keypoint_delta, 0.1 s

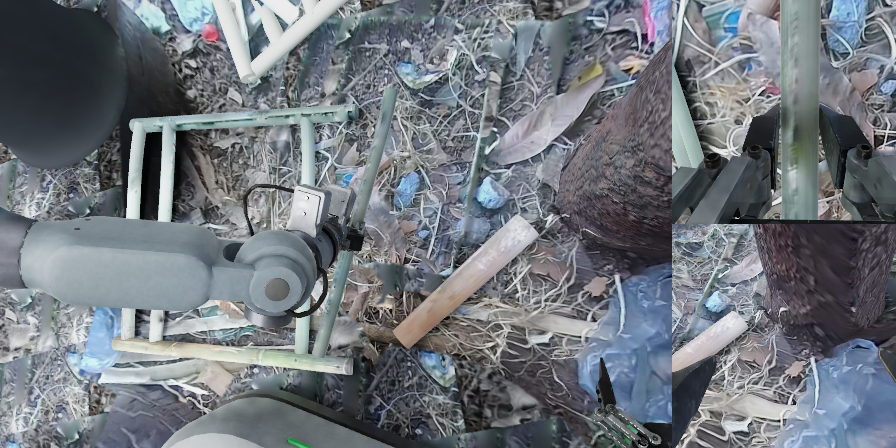R 200 641 -99, -2 60 80, 100 3 1, 101. L -190 762 94, 8 95 30, 96 1 -29, 24. Camera 851, -28 95 11, 96 28 0

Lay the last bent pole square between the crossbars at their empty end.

L475507485466501512511501491
